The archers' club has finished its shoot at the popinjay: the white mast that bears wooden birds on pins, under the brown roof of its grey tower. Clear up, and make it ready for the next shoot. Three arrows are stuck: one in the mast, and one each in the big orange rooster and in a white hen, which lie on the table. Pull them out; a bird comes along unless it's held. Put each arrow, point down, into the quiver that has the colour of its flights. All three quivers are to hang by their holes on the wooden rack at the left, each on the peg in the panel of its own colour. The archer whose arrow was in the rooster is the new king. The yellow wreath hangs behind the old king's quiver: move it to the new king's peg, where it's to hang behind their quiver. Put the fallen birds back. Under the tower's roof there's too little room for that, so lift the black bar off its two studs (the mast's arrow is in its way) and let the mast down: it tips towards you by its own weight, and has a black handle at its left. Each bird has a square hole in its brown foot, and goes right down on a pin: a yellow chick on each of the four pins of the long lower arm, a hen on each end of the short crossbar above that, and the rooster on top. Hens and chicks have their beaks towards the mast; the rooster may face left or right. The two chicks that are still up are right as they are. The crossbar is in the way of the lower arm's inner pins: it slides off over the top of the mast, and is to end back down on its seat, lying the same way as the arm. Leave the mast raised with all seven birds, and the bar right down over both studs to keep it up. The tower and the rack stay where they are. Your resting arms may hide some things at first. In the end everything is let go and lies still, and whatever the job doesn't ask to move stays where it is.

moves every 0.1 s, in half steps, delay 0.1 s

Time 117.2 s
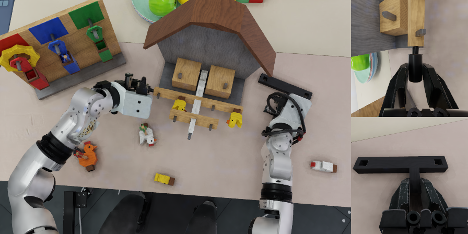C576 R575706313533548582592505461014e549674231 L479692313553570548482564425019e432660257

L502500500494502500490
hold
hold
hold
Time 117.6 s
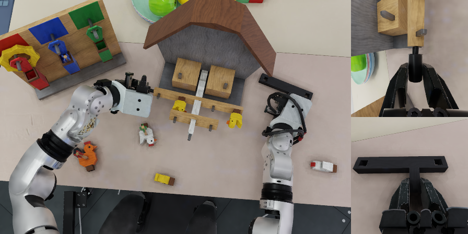C576 R575706313533548582592505460014e549674231 L479692313553572545482562424019e433660257

hold
R500500502502500502514 L500498502500500500514
R500500500502500502512 L500498502500500500513
R500500500500500502510 L498498502500498500511
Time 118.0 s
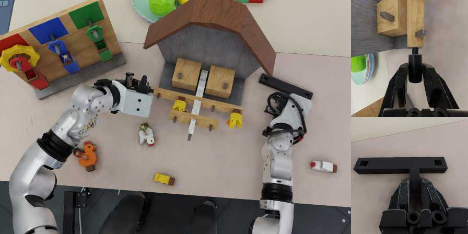C576 R575705313533547582592506460025e549674231 L482692312555572543480561424030e433660257

L485496509502492502500
L488496507502494502500
L494494504
L494496504
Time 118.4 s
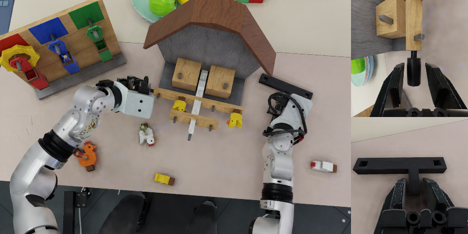C576 R576706313533548582592505460025e549674230 L480692312554572544481561423031e433660257

R489488481 L486484495
R479476461502500500500 L477470486
R468460454505488492500 L474464480
R461448461509478485500 L482468475
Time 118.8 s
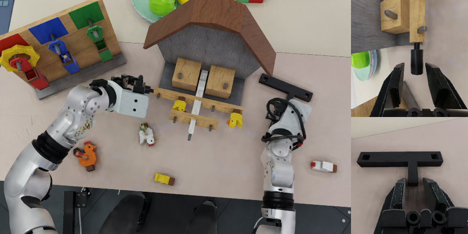C576 R573704307531548582592505462025e551674224 L476687312552572547481563424031e430658256

R459442467512470479515 L489478481
R456444471514466479515 L491486485
R458448473516462477508 L495496490
R460450477518460475500 L498500494
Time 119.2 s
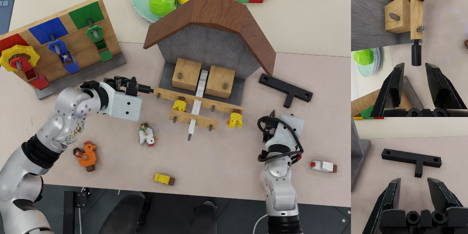C576 R566695301520540590598495481039e555672214 L474684309553571546481563425031e428657255

R462458479518462475500 L500504496
R464462481516462475500 L500504496
R467472482516462475500 L500504496
R469478482516462475500 L500504496
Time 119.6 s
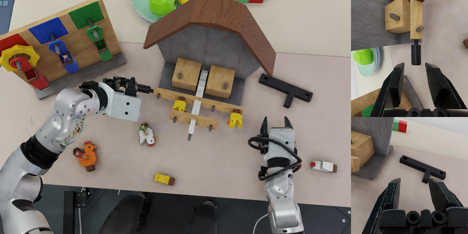C576 R559689298503530595598481503039e558669207 L475684309553571546481563424031e427657255

R469482482516462475500 L500504496
R472488480512464473500
R472490480512462473500
R474492480512462475500
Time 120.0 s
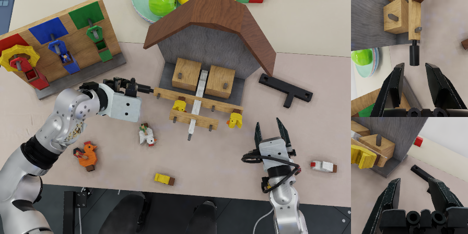C576 R552686295484523596591466523039e559666204 L475684309553572545481562424031e427657255

R474492480512464475500
R474494478512464475500
R474496476512464473500
R474496476512464473500
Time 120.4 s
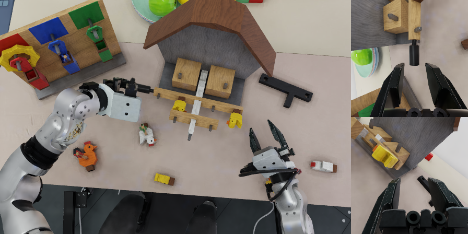C576 R546683292465518592578451539039e560665204 L475684309553572545482562424031e427657255

R474496476510462473500
R474496478510462475500
R472494480512464475500
R470496480512464475500
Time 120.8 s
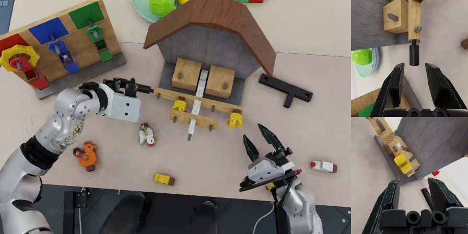C576 R540681289448518583559437551039e561663206 L474684309553572545482562424031e427657255

R465496485510464475500
R463496489510464475500
R461498493508466477500
R465500495506472479500
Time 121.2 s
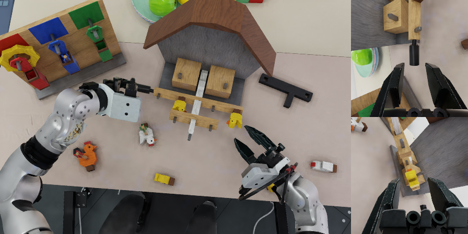C576 R532679287433521571536426556039e562663210 L474684309553572545482562424031e427657255

R472502496505476484500
R486504497501488490500e497508512
R490502499502490494500
R492500501502492494500
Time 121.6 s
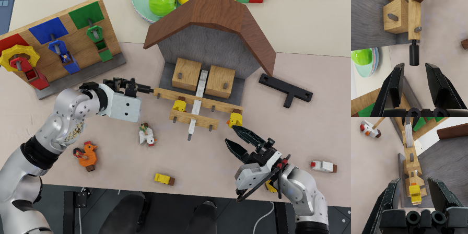C576 R527679287427525563524422558039e562663213 L474684309553572545482562424031e427657255

R490496503503490492500
R488500501504490494500
R488502501502490494500
R488502501502490494500
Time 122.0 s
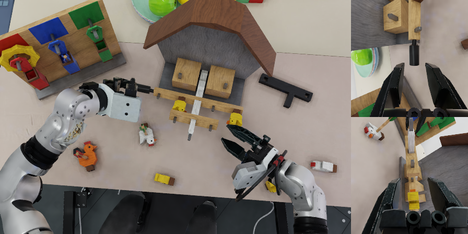C576 R524678287423526559516419556039e561664215 L474684309553572545482562424031e427657255

R494504500500494496500
hold
R504504500
hold
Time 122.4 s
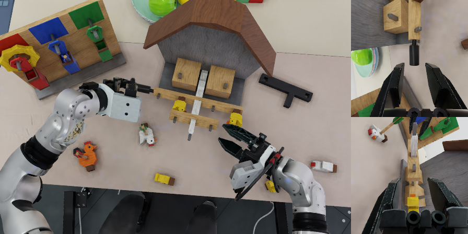C576 R523678287422528556512418557039e561663217 L474684309553572545482562424031e427657255

hold
hold
hold
hold
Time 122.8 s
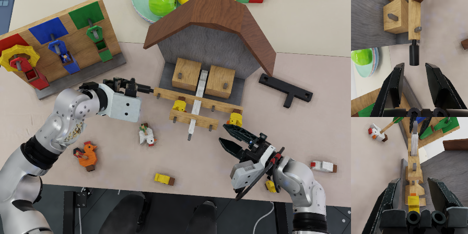C576 R524679287422528556512419557039e561664217 L474684309553572545482562424031e427657255

hold
R491502511
R480506522500502504500
R474510528
R474514524
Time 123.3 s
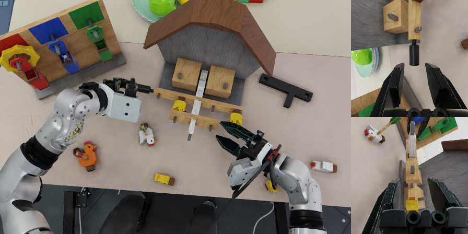C576 R521679290422526556514419557039e560665219 L474684309553572545482562424031e427657255

R479510520
R483508515
R489502509
R494500504
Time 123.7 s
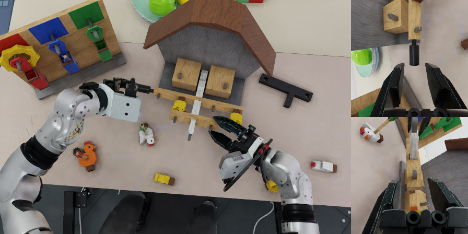C576 R518681292422527557514419557039e558667221 L474684309553572545482562424031e427657255

R496498502502500498460
R496498502502500498460
R496498500502500498475
R498498500502500500479
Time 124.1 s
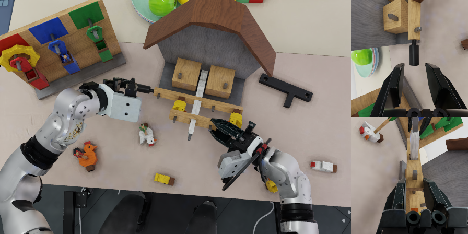C576 R518681292422527557514419557022e558667221 L474684309553572545482562424031e427657255

R498498500502500500479
R498498500502500500479
hold
hold
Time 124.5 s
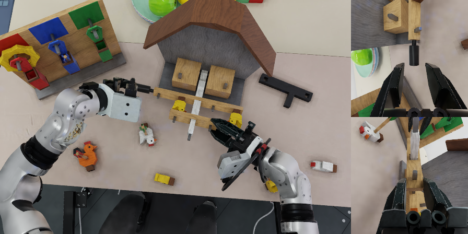C576 R518681292423527557513419557022e558667221 L474684309553572545482562424031e427657255

hold
hold
R497494492
R495488484
R492484477
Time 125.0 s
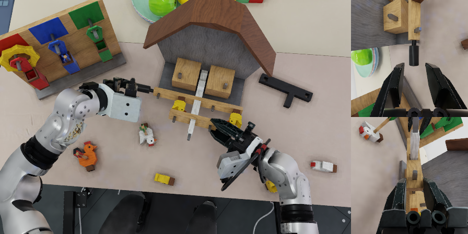C576 R517680291423527558514419556022e559667220 L474684309553572545482562424031e427657255

R492482475
R492482475
R492482475
R492482475
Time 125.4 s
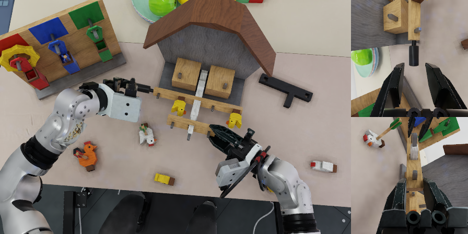C576 R516678287423527558514419556022e560665215 L474684309553572545482562424031e427657255

R494482474
R494482474
R494482474
R494482476
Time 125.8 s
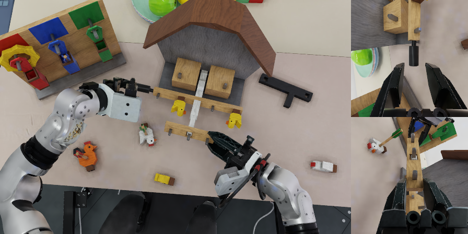C576 R515675283423526558514418556022e561663211 L474684309553572545482562424031e427657255

R494482476
R496482478
R496482478
R496482478500500500490
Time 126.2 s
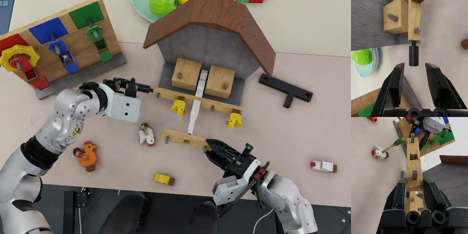C576 R514672279422526557514419556022e562661207 L474684309553572545482562424031e427657255

R496482478
R499488488
R502494496
R504500500
